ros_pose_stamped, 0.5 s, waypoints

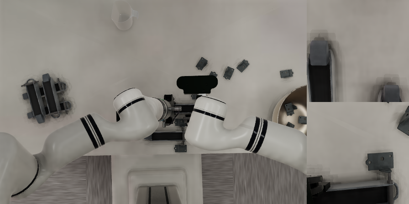R 259 -133 26, -5 -17 -98, 0 -98 17, 23. L 291 -47 22, 1 -31 -95, 100 0 0, 30. Camera 295 20 720, 3 0 -100, -2 -100 0
right_pose: {position: {x: 0.2587, y: -0.1334, z: 0.0260}, orientation: {x: 0.996, y: -0.002, z: -0.026, w: 0.087}}
right_gripper: {position: 0.0235}
left_pose: {position: {x: 0.2911, y: -0.0465, z: 0.0223}, orientation: {x: 0.697, y: 0.699, z: -0.110, w: 0.113}}
left_gripper: {position: 0.0301}

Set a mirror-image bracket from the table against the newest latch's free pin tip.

right_pose: {position: {x: 0.2594, y: -0.1309, z: 0.0415}, orientation: {x: 0.996, y: -0.002, z: -0.027, w: 0.086}}
right_gripper: {position: 0.0306}
left_pose: {position: {x: 0.2911, y: -0.0465, z: 0.0223}, orientation: {x: 0.697, y: 0.699, z: -0.111, w: 0.113}}
left_gripper: {position: 0.0446}
